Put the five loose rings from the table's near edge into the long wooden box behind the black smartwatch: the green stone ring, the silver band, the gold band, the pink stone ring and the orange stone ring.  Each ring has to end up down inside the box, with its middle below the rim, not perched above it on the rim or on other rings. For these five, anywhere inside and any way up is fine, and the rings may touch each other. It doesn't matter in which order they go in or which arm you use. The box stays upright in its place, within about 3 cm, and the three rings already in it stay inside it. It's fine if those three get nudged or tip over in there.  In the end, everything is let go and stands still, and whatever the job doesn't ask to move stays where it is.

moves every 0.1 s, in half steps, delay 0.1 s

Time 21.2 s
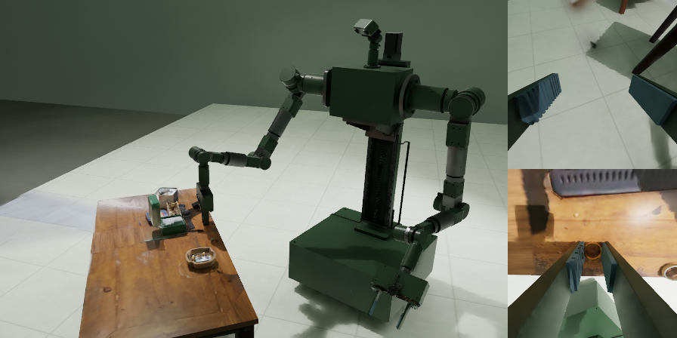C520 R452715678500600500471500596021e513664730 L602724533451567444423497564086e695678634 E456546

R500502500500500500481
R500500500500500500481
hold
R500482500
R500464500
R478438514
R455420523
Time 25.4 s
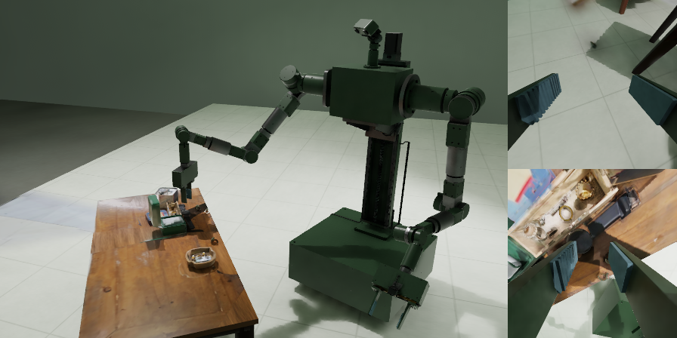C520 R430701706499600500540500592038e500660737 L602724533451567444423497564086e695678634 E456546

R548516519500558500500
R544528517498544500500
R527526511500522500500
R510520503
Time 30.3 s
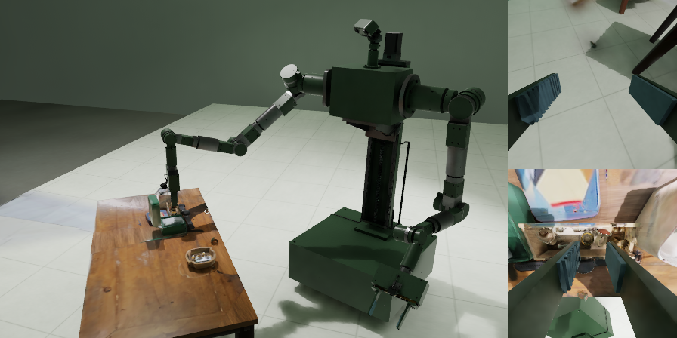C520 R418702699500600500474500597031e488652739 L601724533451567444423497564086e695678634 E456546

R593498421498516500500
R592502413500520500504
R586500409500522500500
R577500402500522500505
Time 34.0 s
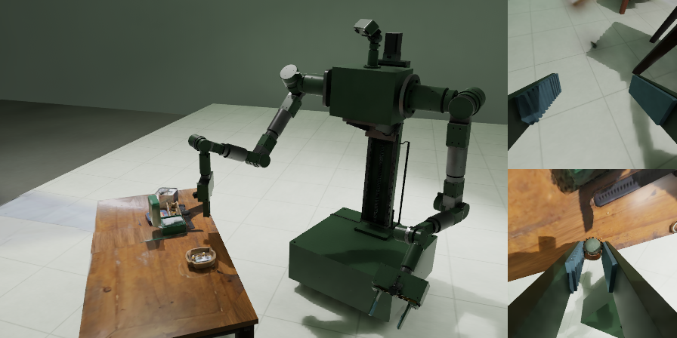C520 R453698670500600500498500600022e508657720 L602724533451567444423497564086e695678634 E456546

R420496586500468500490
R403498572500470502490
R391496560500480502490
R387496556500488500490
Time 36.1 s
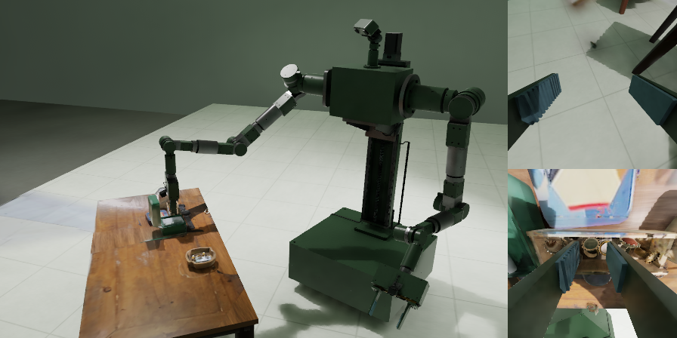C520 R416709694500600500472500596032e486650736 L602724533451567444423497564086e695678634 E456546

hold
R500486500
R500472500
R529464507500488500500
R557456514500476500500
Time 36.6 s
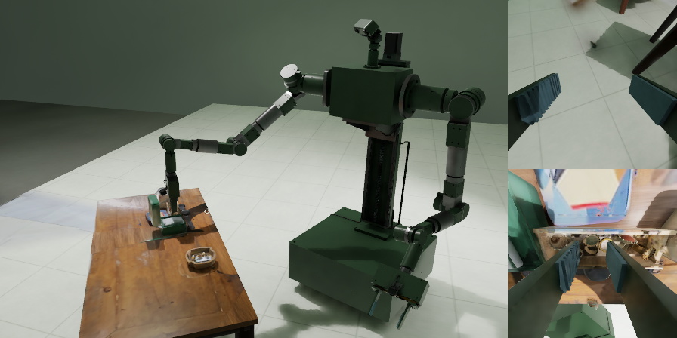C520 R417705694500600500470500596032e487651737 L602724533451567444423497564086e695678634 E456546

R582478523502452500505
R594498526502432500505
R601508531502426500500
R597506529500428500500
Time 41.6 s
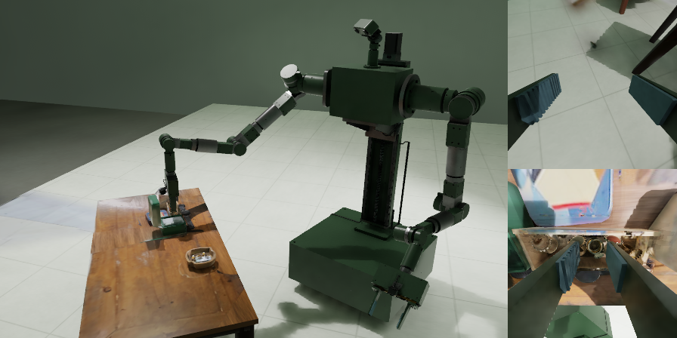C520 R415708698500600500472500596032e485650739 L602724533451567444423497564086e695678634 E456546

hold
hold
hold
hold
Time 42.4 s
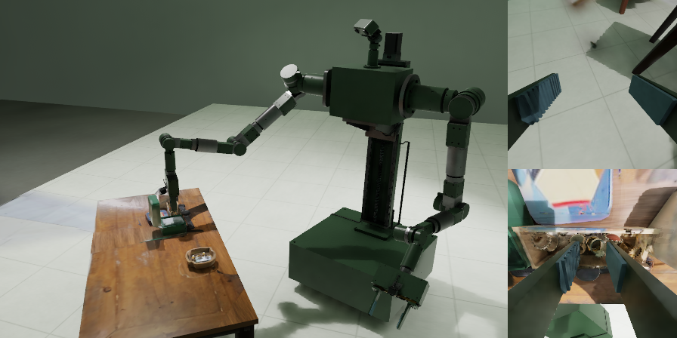C520 R415706698501600500472500596032e486650739 L602724533451567444423497564086e695678634 E456546

R528432501500500502535
R530450503500500500539
R530474503500500500521
R516488502500500500506
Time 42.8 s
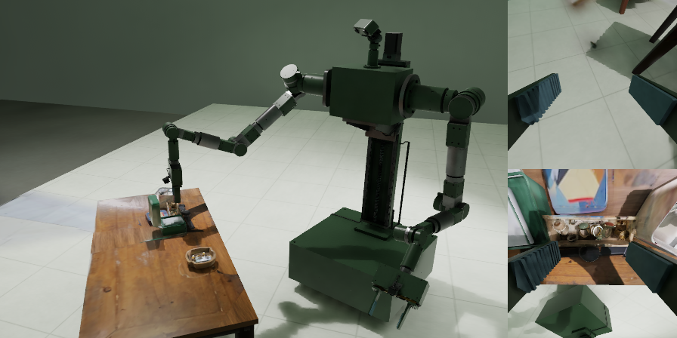C520 R421694699500600500472500596086e486651739 L602724533451567444423497564086e695678634 E456546

R504498498
R500498500
hold
hold
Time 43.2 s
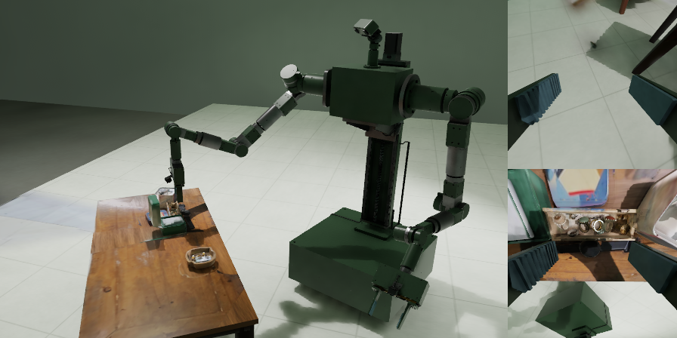C520 R421694699500600500472500596086e487652739 L602724533451567444423497564086e695678634 E456546

hold
hold
hold
hold
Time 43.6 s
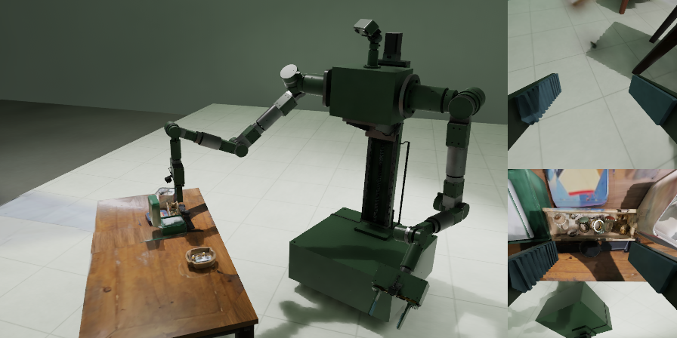C520 R421694699500600500472500596086e487652739 L602724533451567444423497564086e695678634 E456546

hold
hold
hold
hold
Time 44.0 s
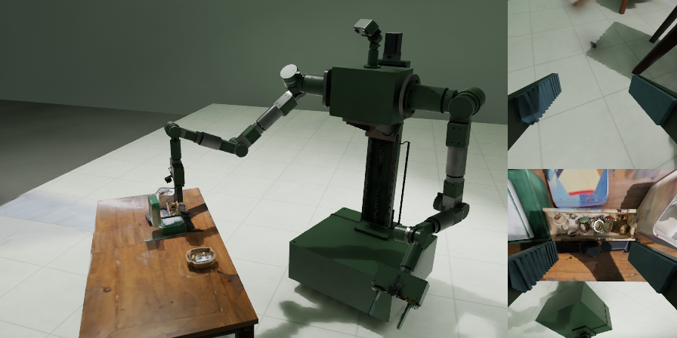C520 R421694699500600500472500596086e487652739 L602724533451567444423497564086e695678634 E456546

hold
hold
hold
hold
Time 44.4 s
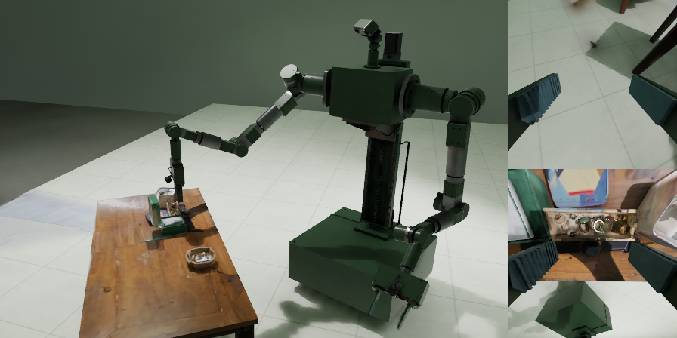C520 R421694699500600500472500596086e487652739 L602724533451567444423497564086e695678634 E456546

done
